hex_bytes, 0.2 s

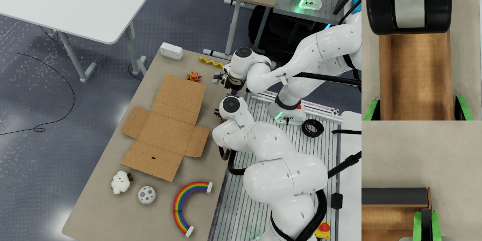R 283 1138 815, 0 100 0, 29 0 96, 10. L 248 1154 703, 12 91 40, 96 0 -29, 72. Camera 1169, 0 86 51, 100 0 0

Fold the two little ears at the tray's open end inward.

800800800800800800FFF70C7FE73B80476680030F
